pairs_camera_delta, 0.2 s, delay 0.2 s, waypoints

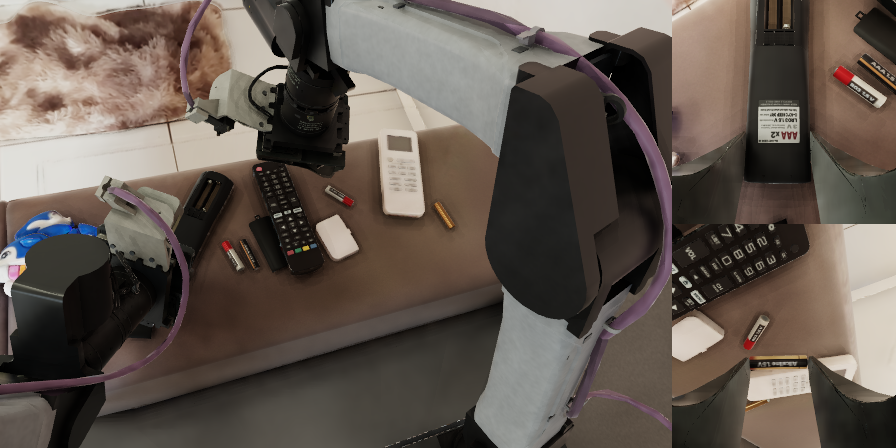R -16 -87 611, -20 33 92, 4 -94 34, 43. L -203 51 574, 18 -49 86, 94 33 -1, 46. Camera 578, 15 -45 -88

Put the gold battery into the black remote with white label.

R: position x=-52 y=-3 z=-9 rotation rx=-3.2 ry=+2.7 rz=+6.2 grip=-13 | L: position x=-1 y=+4 z=+2 rotation rx=-1.3 ry=-0.3 rz=-0.3 grip=-16
